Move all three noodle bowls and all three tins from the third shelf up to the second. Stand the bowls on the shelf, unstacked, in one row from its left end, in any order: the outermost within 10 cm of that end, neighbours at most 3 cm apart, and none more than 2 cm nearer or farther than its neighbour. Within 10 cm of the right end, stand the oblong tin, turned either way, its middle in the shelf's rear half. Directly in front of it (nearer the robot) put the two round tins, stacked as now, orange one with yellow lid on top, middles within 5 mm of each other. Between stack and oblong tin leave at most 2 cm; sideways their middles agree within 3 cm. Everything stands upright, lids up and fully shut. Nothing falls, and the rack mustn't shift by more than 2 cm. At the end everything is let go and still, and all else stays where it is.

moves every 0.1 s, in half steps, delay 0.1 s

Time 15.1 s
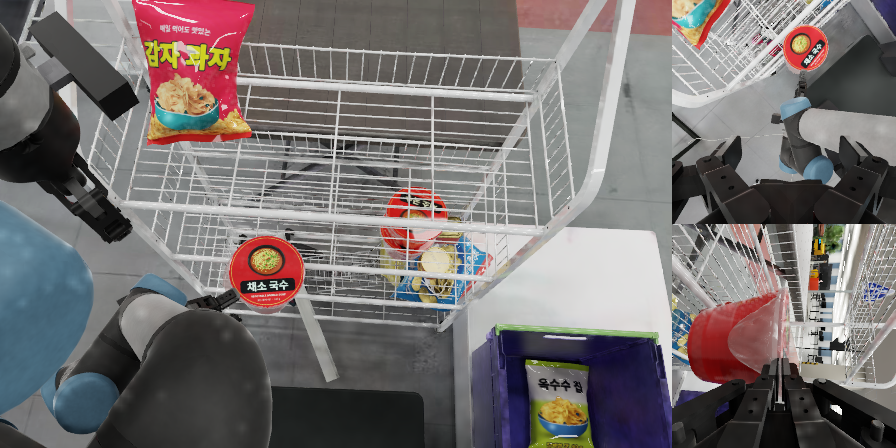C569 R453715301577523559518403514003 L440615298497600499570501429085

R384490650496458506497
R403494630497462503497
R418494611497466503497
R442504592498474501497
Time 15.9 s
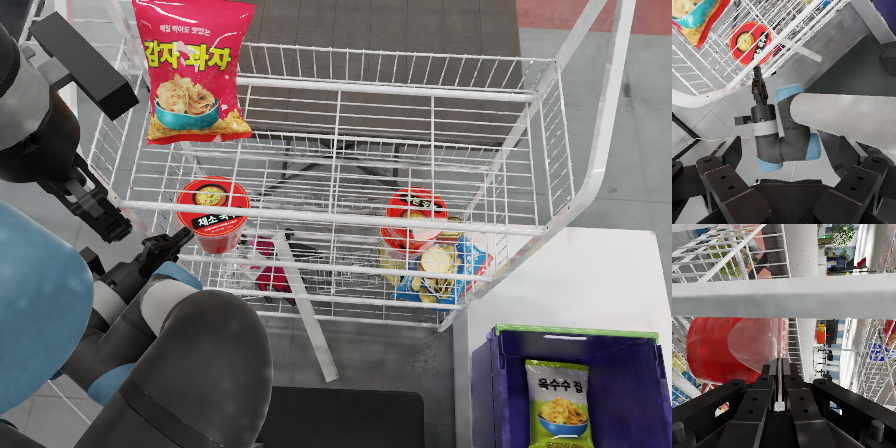C569 R432714328557528577517404522003 L440615298497600499570501429085

R498542501
R499532498
R499522498
R499514498
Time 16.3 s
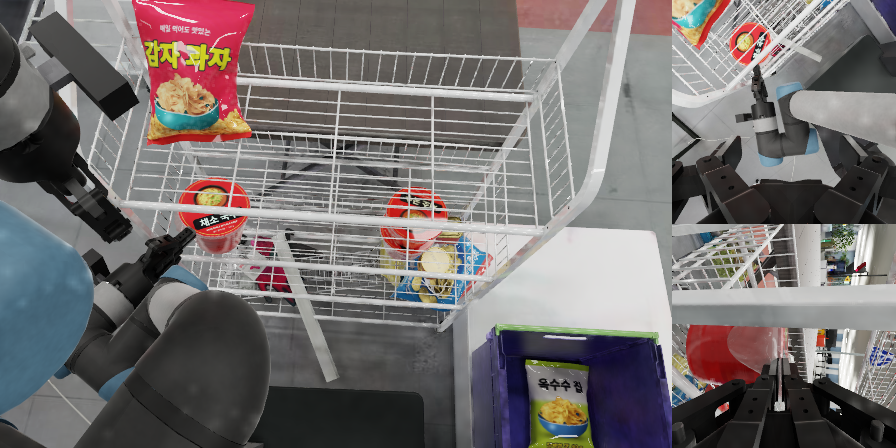C569 R432718329556527578516404522003 L440615298497600499570501429085

R501512497
R502512499
R502510499
R502510499
R502510499
R500510496500500500519
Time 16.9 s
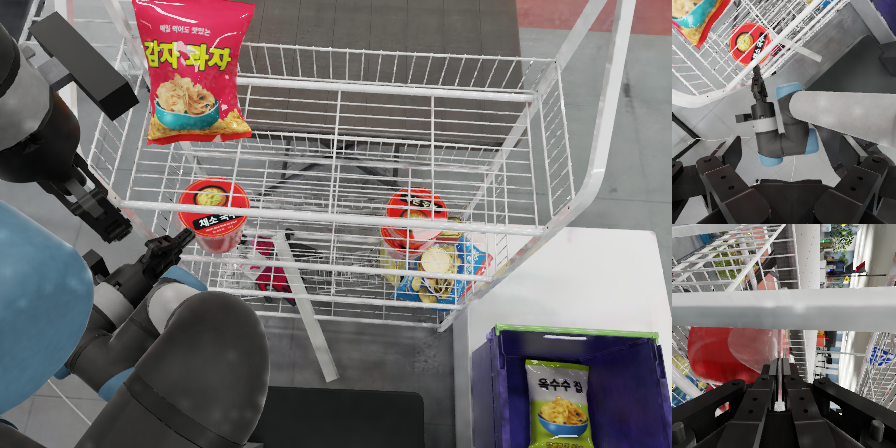C569 R431719329556527578516404522003 L440615298497600499570501429085

R499508492500500500519
R486502482500500500519
R476496473499500498519
R482496455497502499512
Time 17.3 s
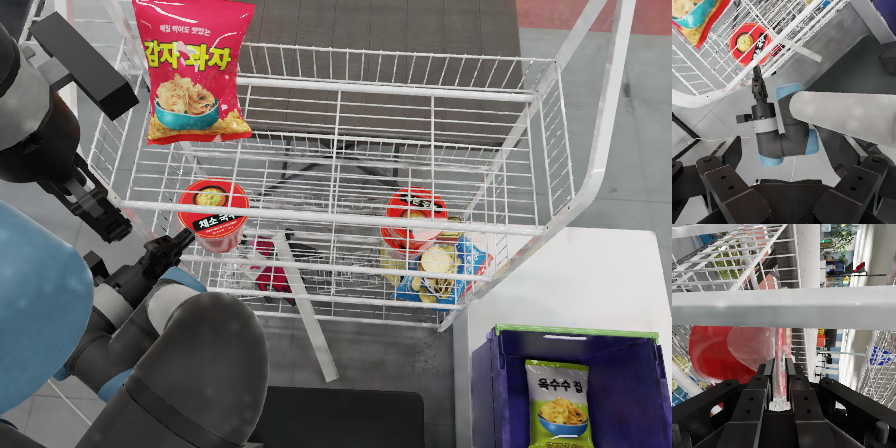C569 R431719328556527578516404522016 L440615298497600499570501429085

R492494443496504501500
R524500432495508504500
R555508422495512504500
R599522425497518503500
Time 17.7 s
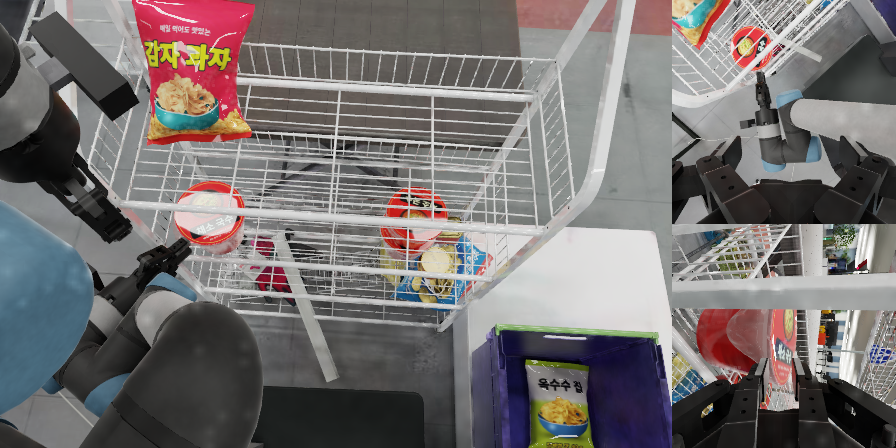C569 R430720322557528577517404523022 L440615298497600499570501429085

R634536431501520502500
R665550440502524499500
R687558446504526499500
R700568450502526499500
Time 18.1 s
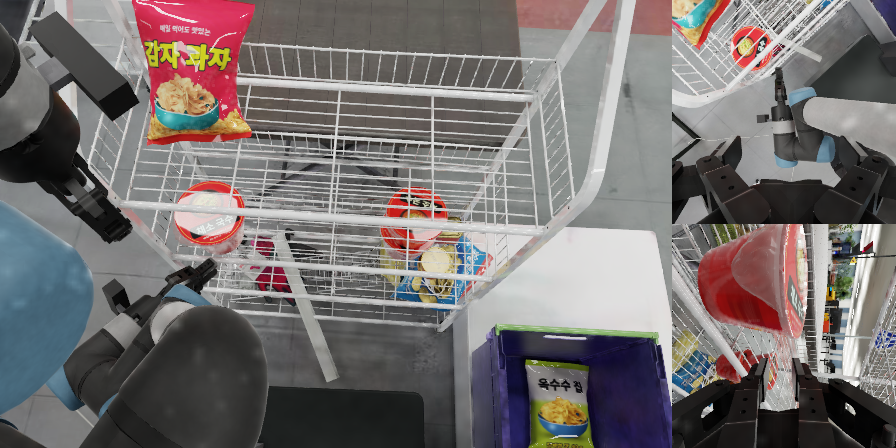C569 R445724313563529572519404522022 L440615298497600499570501429085

R706572449500526500500
R702586462499522503500
R696598473497520503500
R677608489497512503500
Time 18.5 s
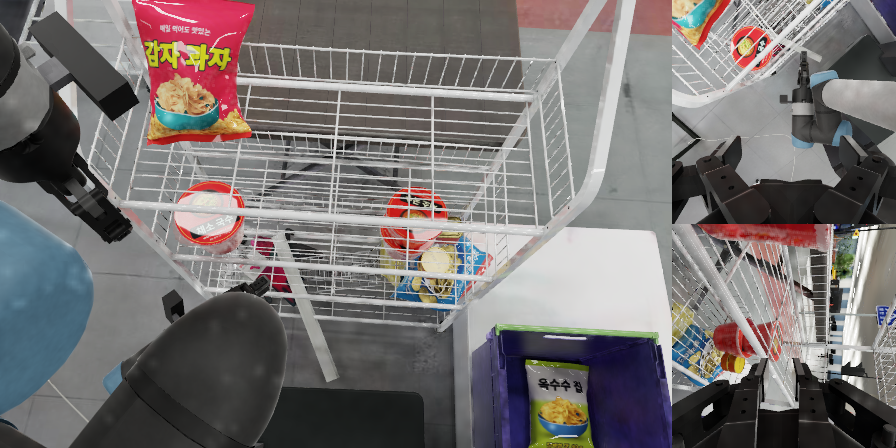C569 R469733307570529565521404519022 L440615298497600499570501429085

R656614502495504504500
R635614514495496504500
R621614522497490503500
R610606533499486503500
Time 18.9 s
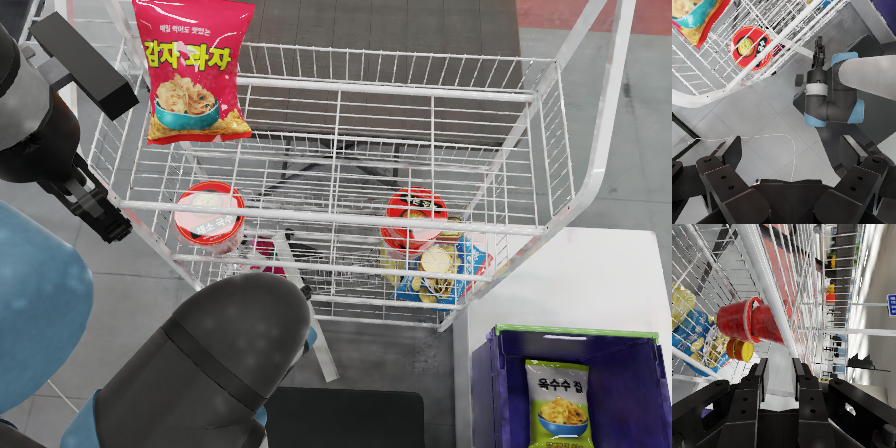C569 R487747307571531563523405520022 L440615298497600499570501429085

R604600544498482501500
R604600555502480499500
R605600563503480497500
R614608575505478496500
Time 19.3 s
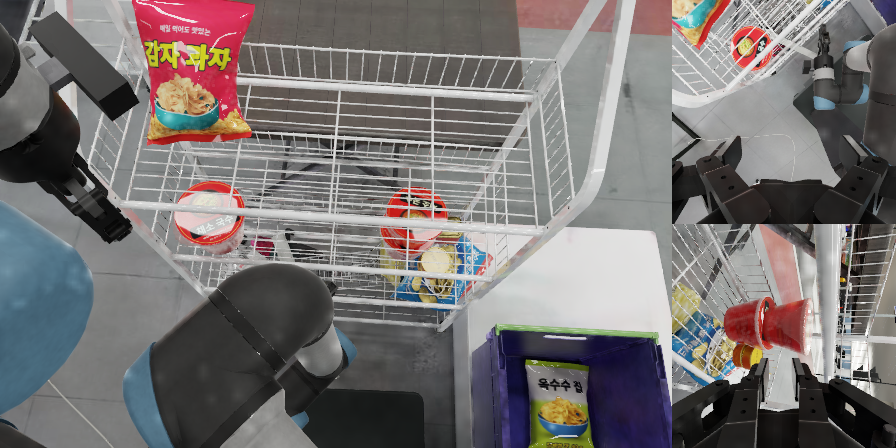C569 R499760313566532568523405523022 L440615298497600499570501429085

R624616584504478494500
R630614592503478497500
R632608598503480497500
R623592591500482500500
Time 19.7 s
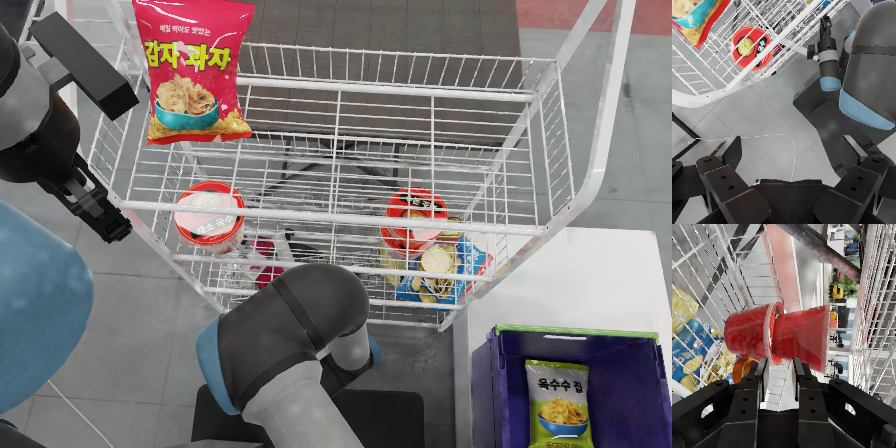C569 R513773323560531574520405524022 L440615298497600499570501429085

R612578584498486501500
R590558569496488501500
R574544554494492502500
R552530537494494502500
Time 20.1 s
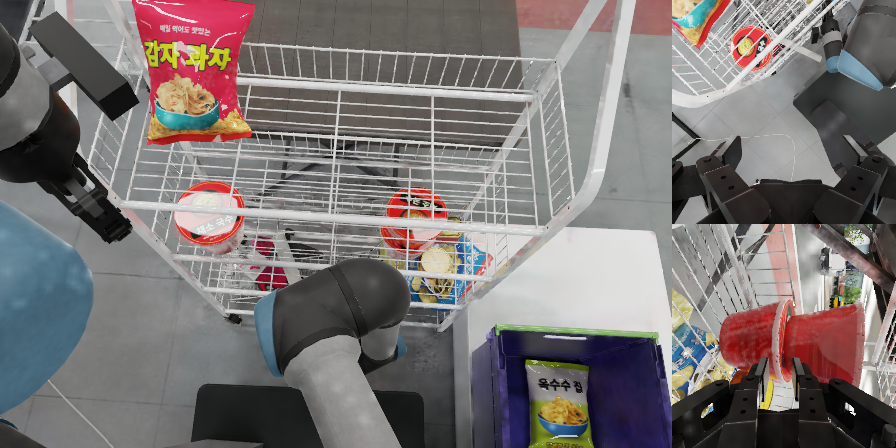C569 R526783333555532577519405526022 L440615298497600499570501429085

R536520526
R523512514
R515508509
R509506505
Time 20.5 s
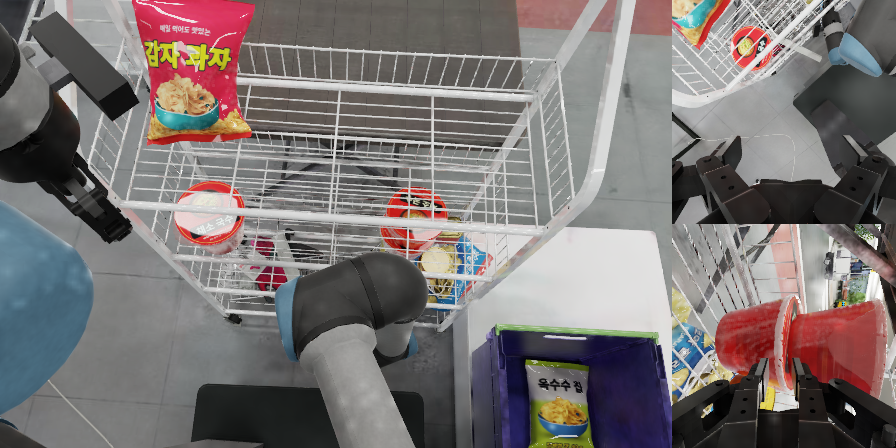C569 R531786337553534578519406528022 L440615298497600499570501429085

R505504502
R504502500
R504502500
R504502499
hold
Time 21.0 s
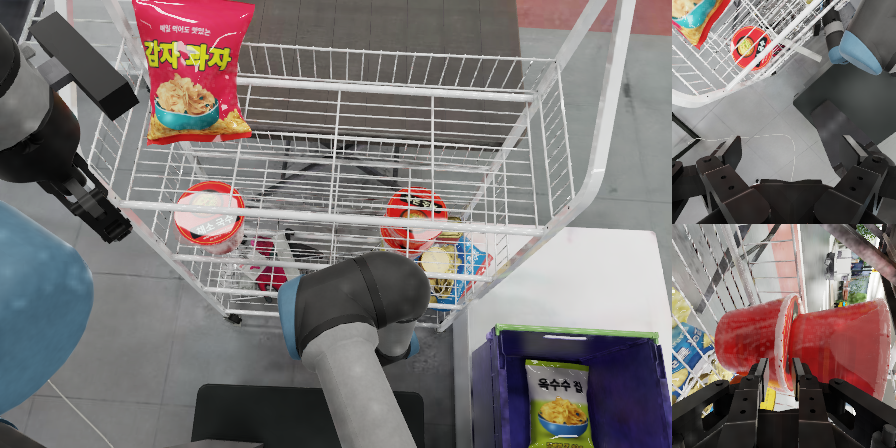C569 R531786337553534578519406528022 L440615298497600499570501429085

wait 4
R503502507
R505504513
R512510523
R520514533
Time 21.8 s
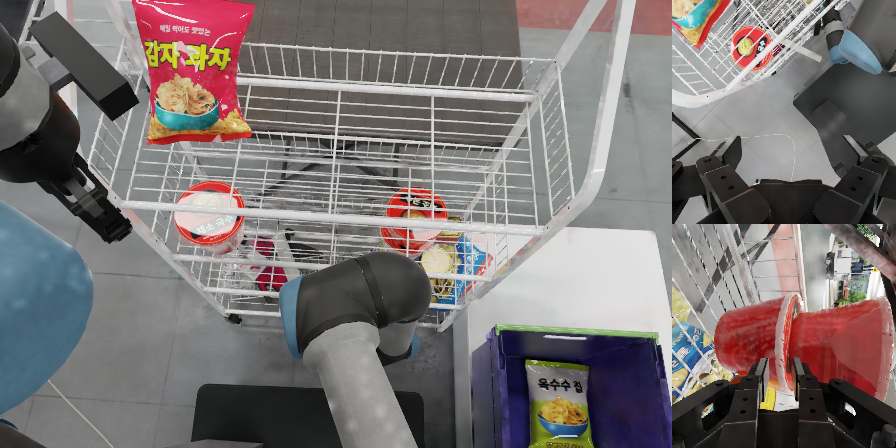C569 R532786338553534578519406528022 L440615298497600499570501429085

R520516533
R519514531
R517512526
R515510520
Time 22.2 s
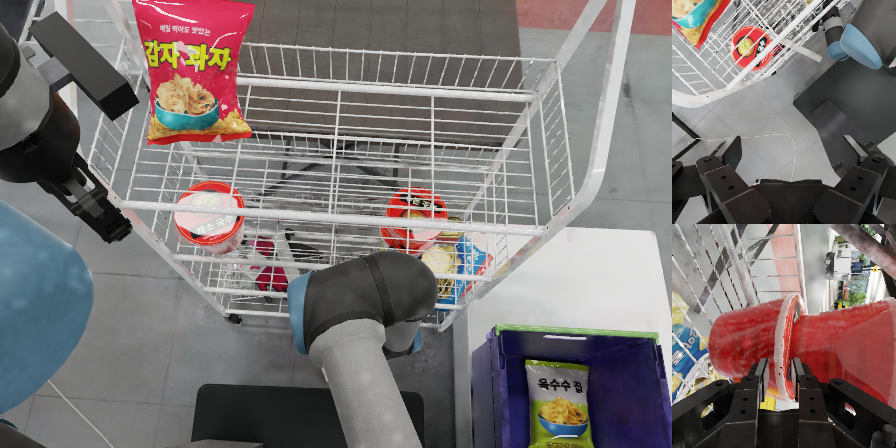C569 R534788341553534578519406528022 L440615298497600499570501429085

R510508513
R506506509
R502504506
hold
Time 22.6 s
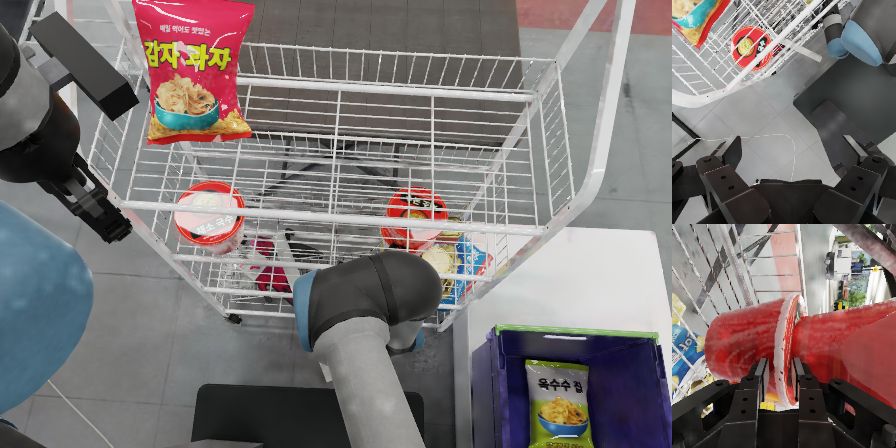C569 R535789343553534578519406528022 L440615298497600499570501429085

hold
hold
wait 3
R501498497500500500478
R501496497500500500478
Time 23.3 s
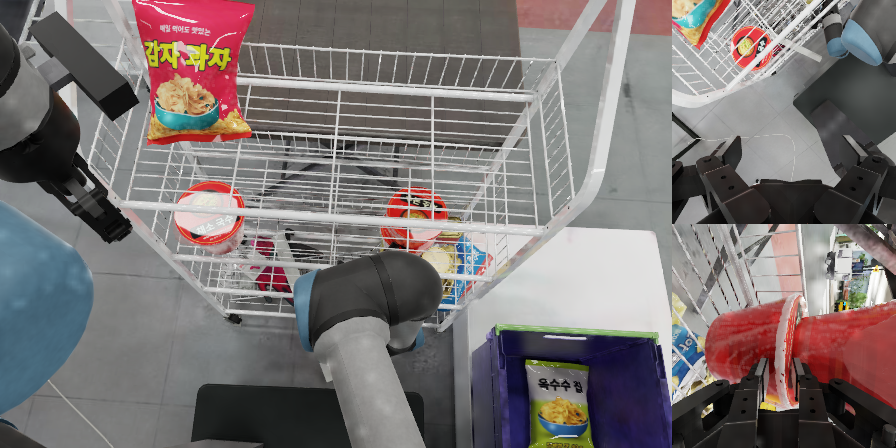C569 R536789344553534578519406528022 L440615298497600499570501429085

R499492498500500500478
R497488499
R490488496500500500487
R485488491500500500492
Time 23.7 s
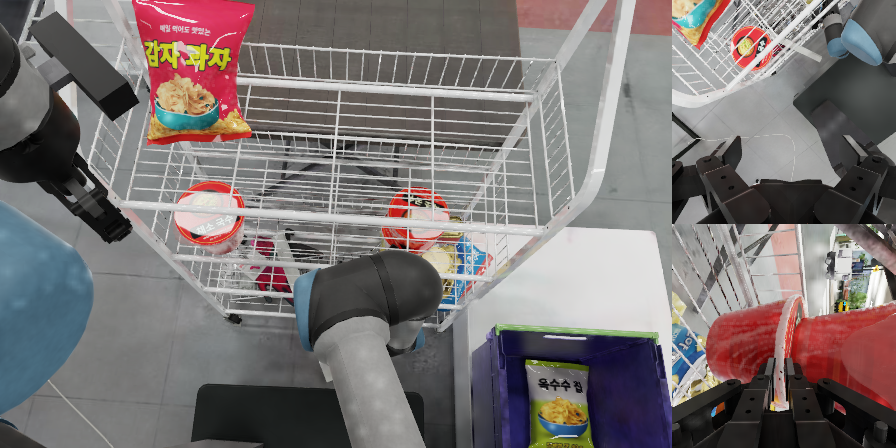C569 R536789343553534577519406528008 L440615298497600499570501429085

R472490483500500500493
R460492475500500500494
R443494460501500502494
R428494449503500501495
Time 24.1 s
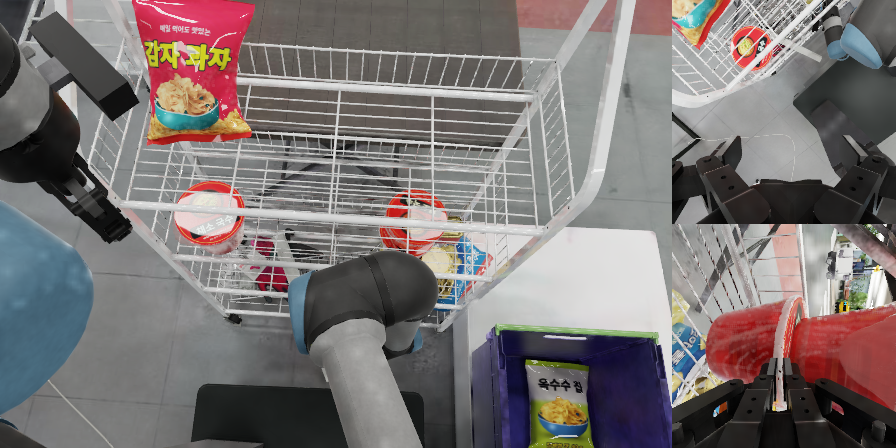C569 R533788341553535577519406529005 L440615298497600499570501429085

R419494438
R411494430
R413494423
R413494419
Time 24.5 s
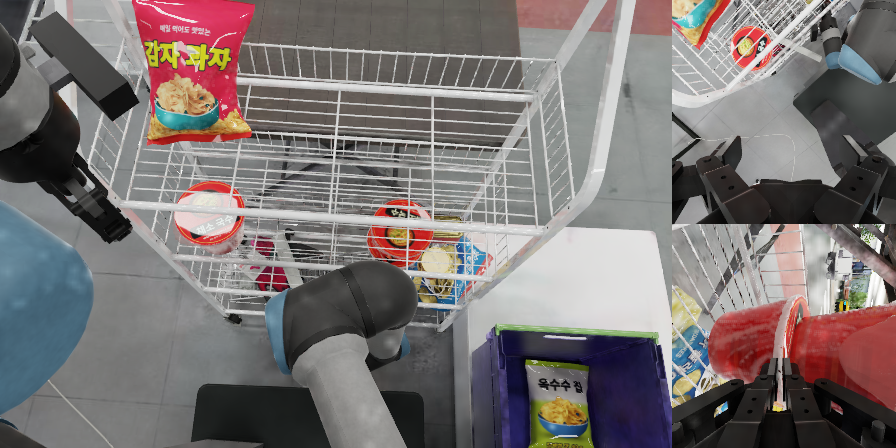C569 R525788334553534577519406528004 L440615298497600499570501429085

R420494420
R427494421
R440494431
R450494440
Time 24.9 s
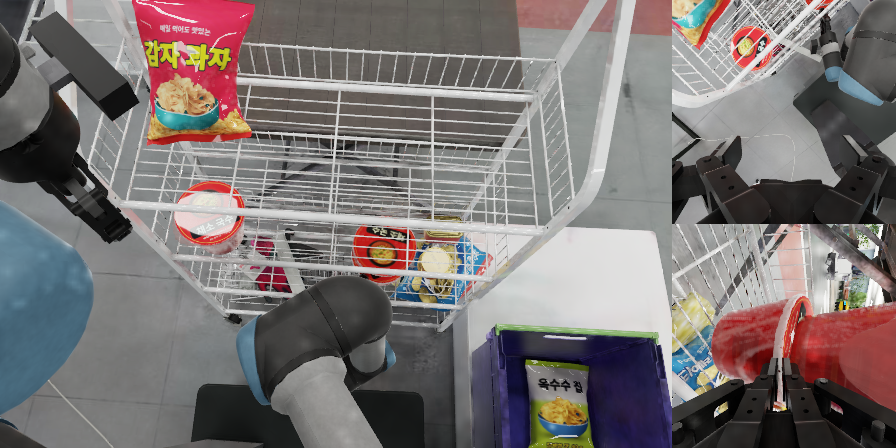C569 R516788324553534577519406528004 L440615298497600499570501429085

R462494455
R471494466
R479494480
R485494491
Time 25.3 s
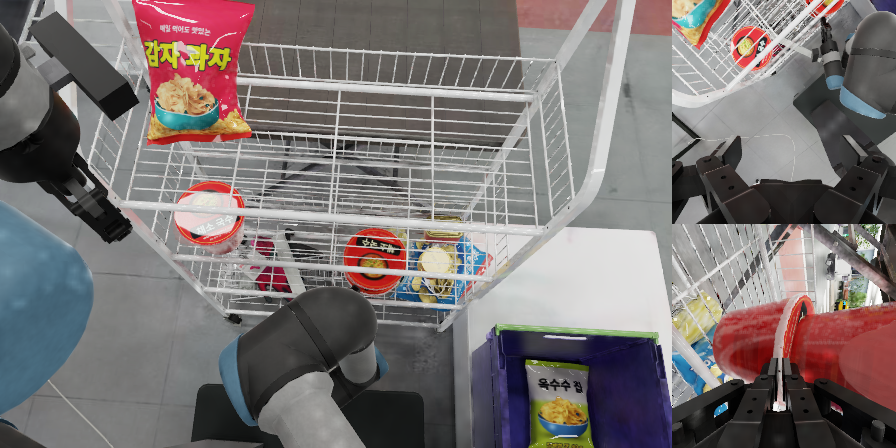C569 R511789318553534577519406528004 L440615298497600499570501429085

R490494496
R491494499
R494494500
R494494502
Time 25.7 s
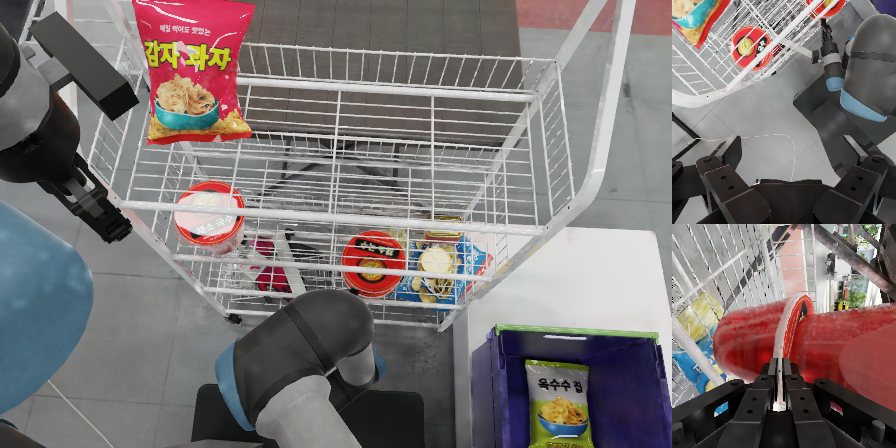C569 R511789316553534577519406528004 L440615298497600499570501429085

R494494502
R495494504
R497496503
hold
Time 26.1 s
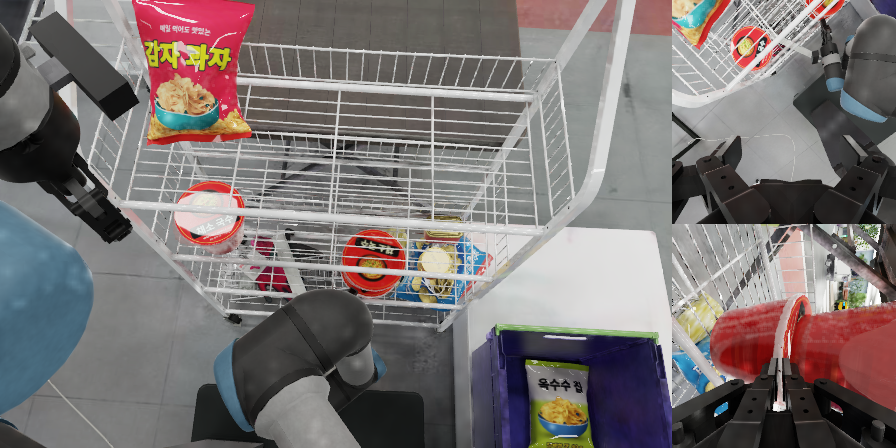C569 R510788317553534578519406528004 L440615298497600499570501429085

hold
hold
hold
hold
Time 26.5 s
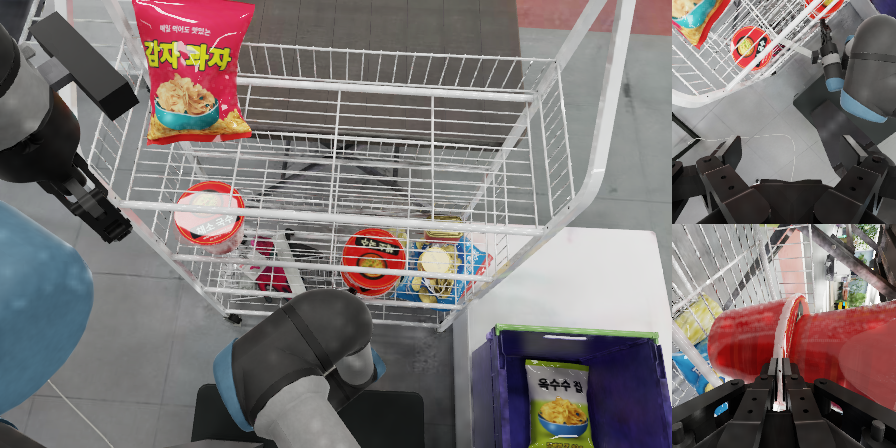C569 R510788317553534578520406528004 L440615298497600499570501429085

R499498496500500500518
R497498493500500500518
R487494477500500500518
R478492466500500500518
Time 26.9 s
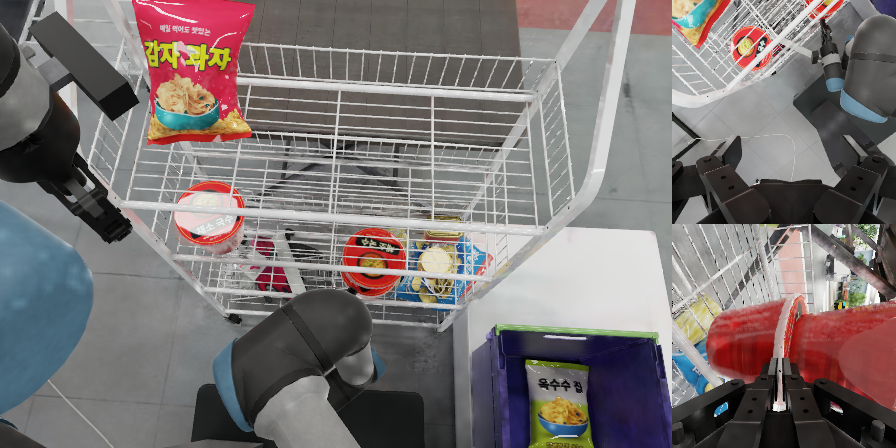C569 R510787317553534578520406528007 L440615298497600499570501429085

R472470457499502498511
R471450454
R473416455499504498500
R478388457499506498500
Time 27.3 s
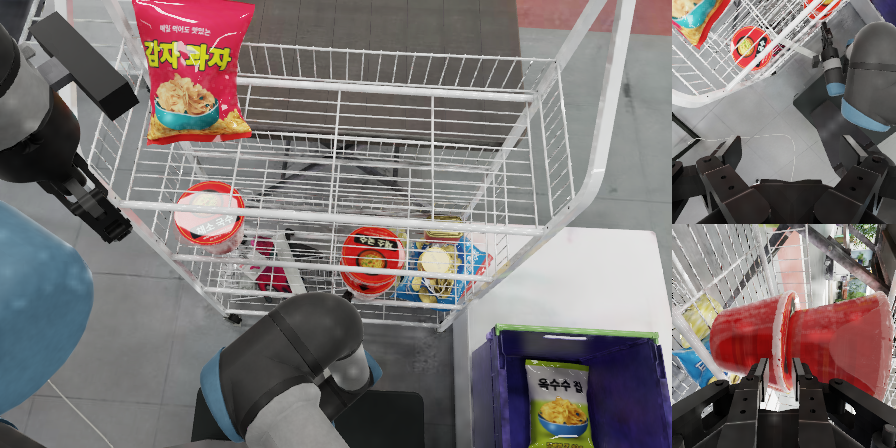C569 R507784312554534577519406528022 L440615298497600499570501429085

R488378470498508501500
R495374483498508501500
R502394495498506501500
R508414503
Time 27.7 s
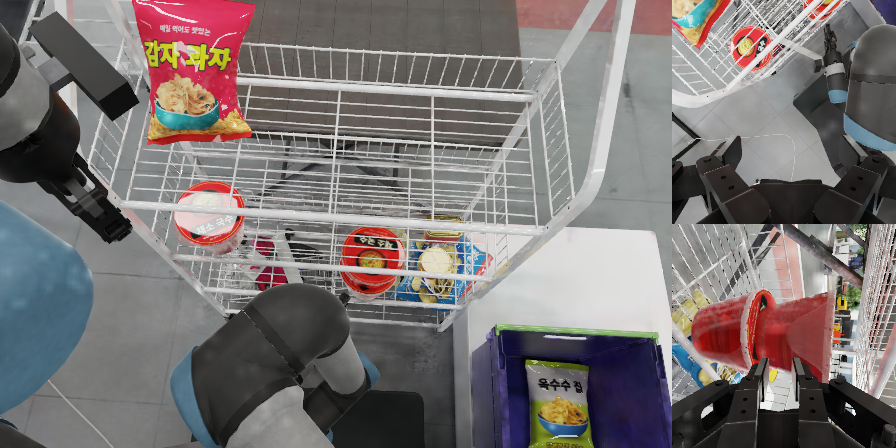C569 R505771309556534576520406527022 L440615298497600499570501429085

R509438505
R509458507
R507474506
R506486504
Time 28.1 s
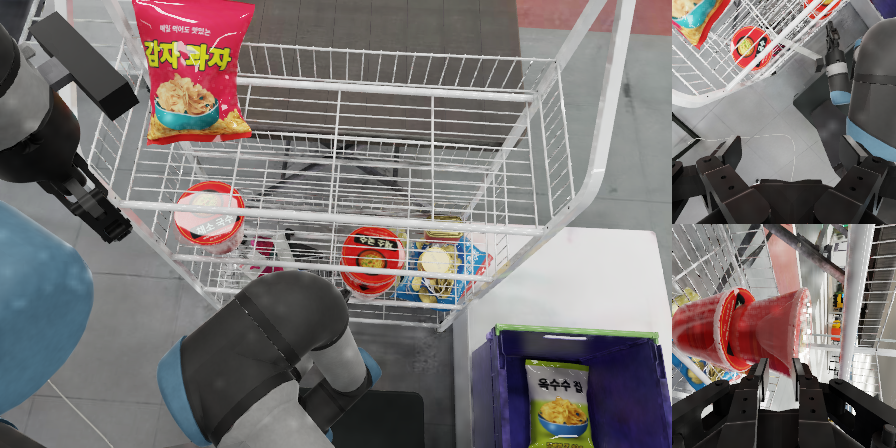C569 R505762309557534575521406527022 L440615298497600499570501429085

R503494503
hold
hold
hold
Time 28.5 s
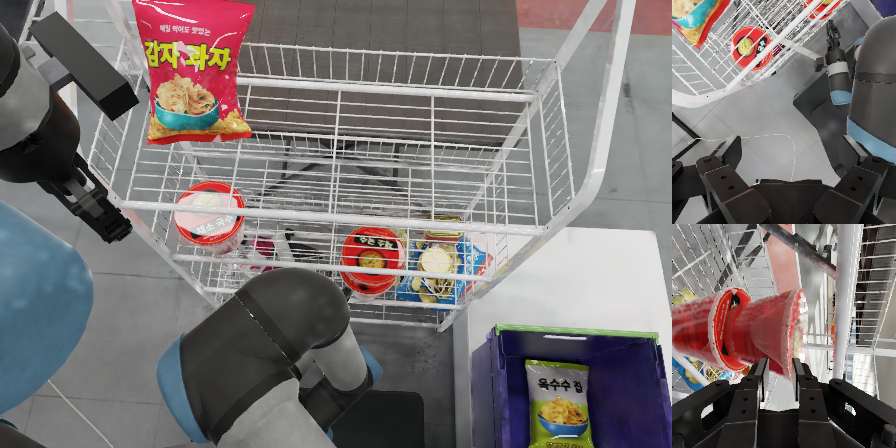C569 R506761309557534575521406527022 L440615298497600499570501429085

hold
R506502509
R507504519
R516508534
R521512547
R525516546
R527518541
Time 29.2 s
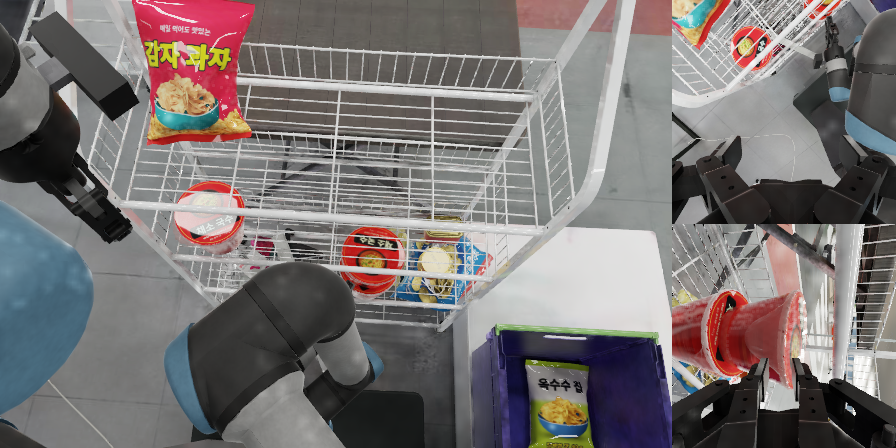C569 R507761313557534575521406527022 L440615298497600499570501429085

R523518531
R520518522
R516514513
R511512506
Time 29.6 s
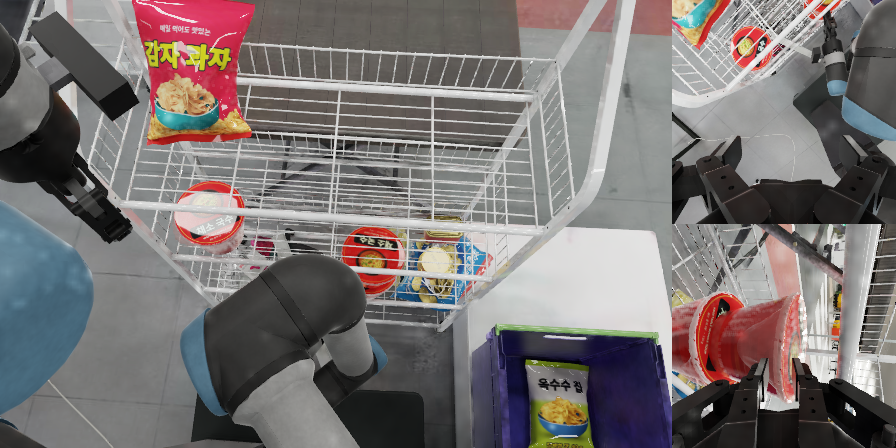C569 R510762318557534575521406527022 L440615298497600499570501429085

R507510501
R504508499
R503508497
R503506497
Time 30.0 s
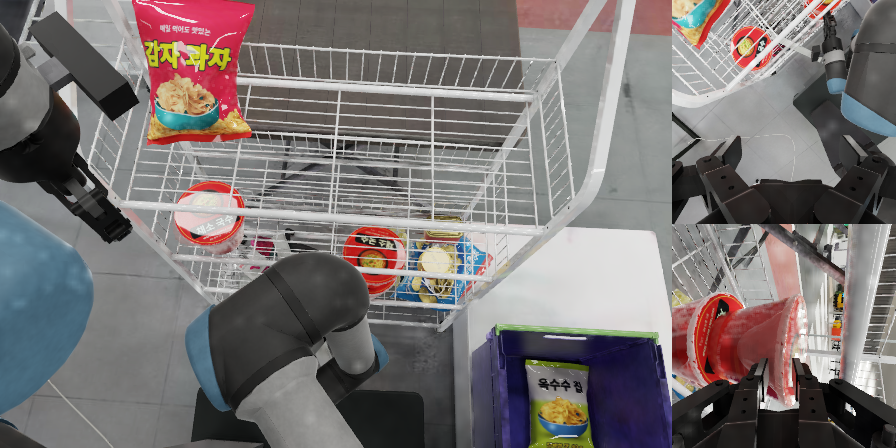C569 R510763319557534575521406527022 L440615298497600499570501429085

R503506497
R503504497
hold
hold
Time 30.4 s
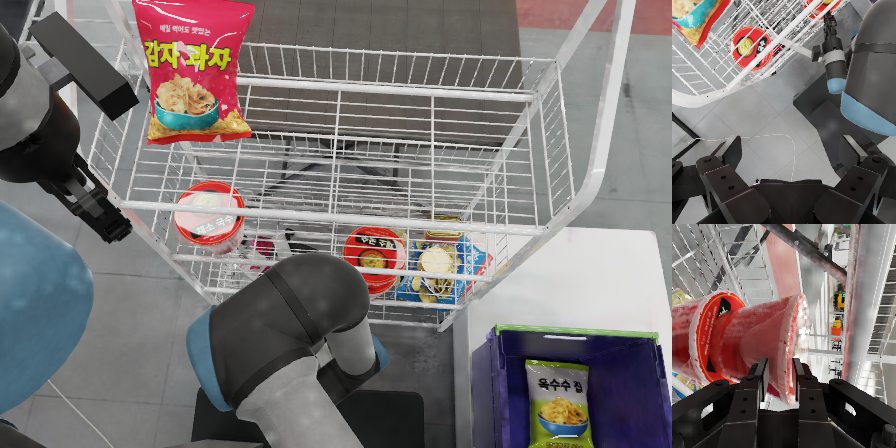C569 R511763319557534575521406528022 L440615298497600499570501429085

hold
hold
hold
R498496501500502500478
R498494501500502500478
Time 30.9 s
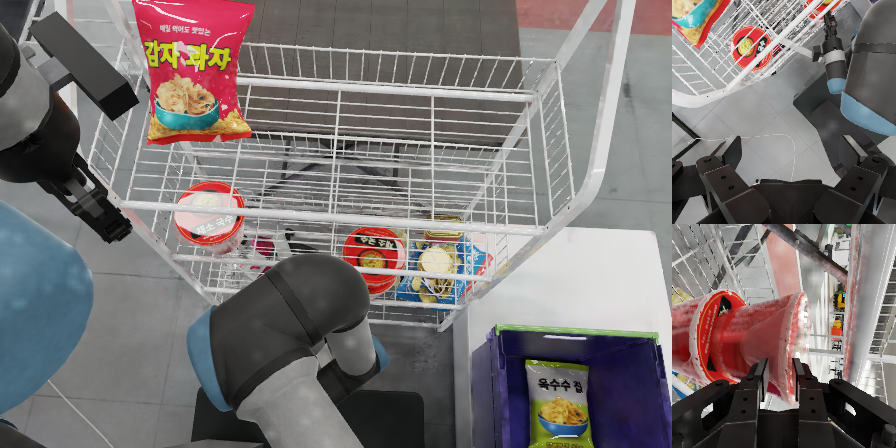C569 R511764318557534575521406528022 L440615298497600499570501429085

R498492501500502500478
R496490501
R493486499504500499487
R489480494505500496489
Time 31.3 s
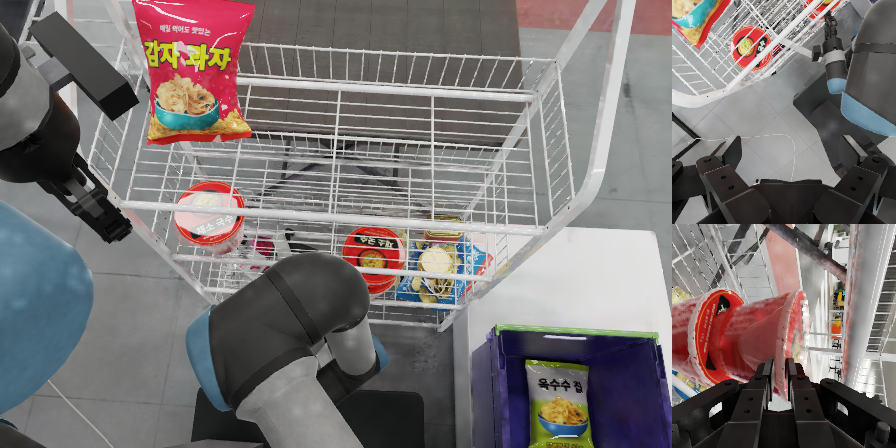C569 R511763318557534574521406527011 L440615298497600499570501429085

R484476487508500493489
R478474483511500491491
R477474479511500491495
R476478477511500491495
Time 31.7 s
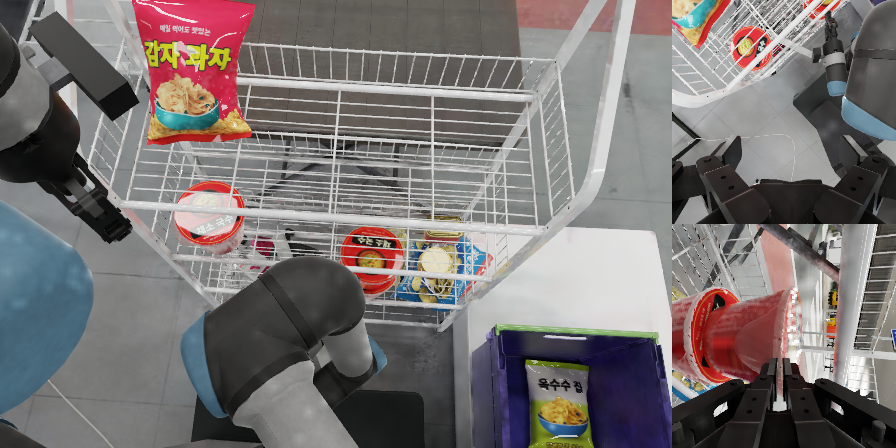C569 R510761317558531575519405525005 L440615298497600499570501429085

R482486481509500494500
R488492486505500496496
R493496492
R496498495
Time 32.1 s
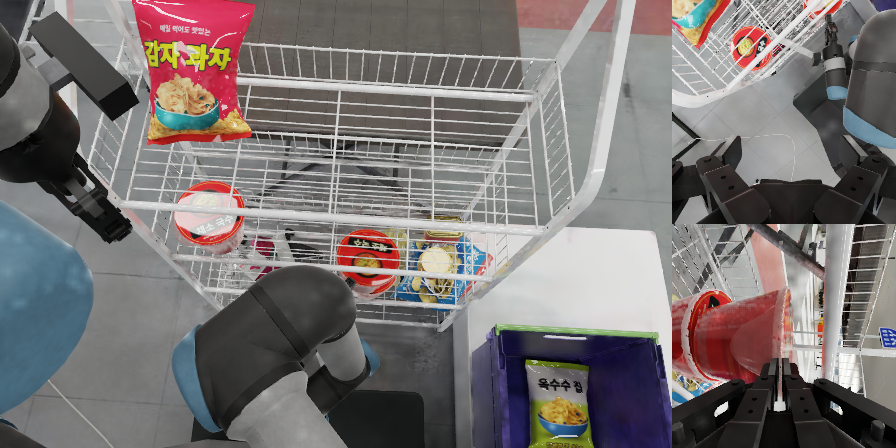C569 R508759315559526576516404521004 L440615298497600499570501429085

R497498497
R497500497
hold
hold
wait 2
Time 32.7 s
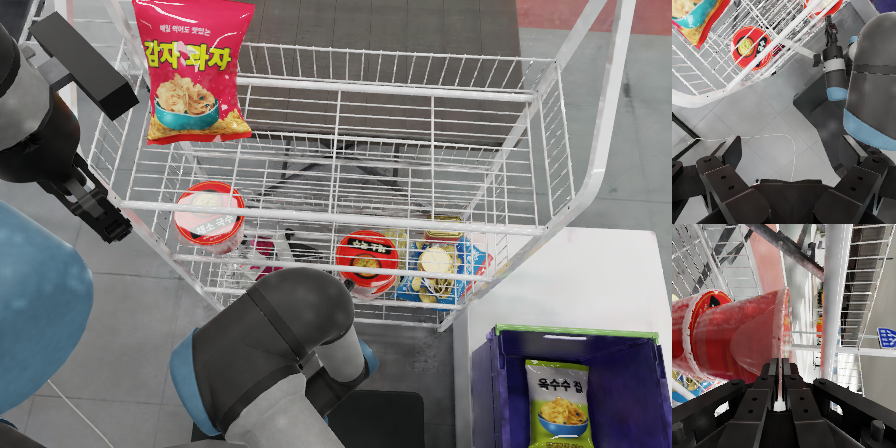C569 R507758314559526576516403521003 L440615298497600499570501429085

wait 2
R499498498
R497496493500504500497
R491490484500508500497
R487486477501514502497
R481480469501520502497
R476476462501522502497
